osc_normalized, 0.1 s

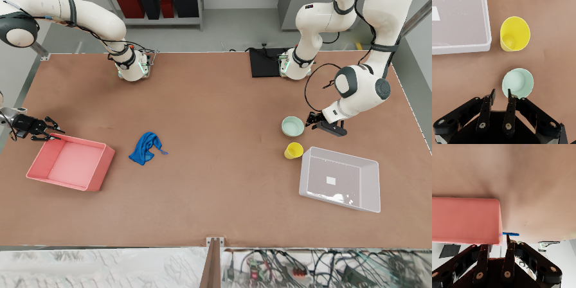R 467 -807 95, 22 79 -57, -97 21 -7, 36. L 425 505 103, -8 -19 -98, -35 -91 21, 35. Camera 823 27 941, -34 -1 -94, 0 100 -2

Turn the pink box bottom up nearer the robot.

[0.002, 0.000, 0.005, -0.002, -0.008, -0.001, 0.28, 0.000, 0.000, 0.000, 0.000, 0.000, 0.000, 0.20]
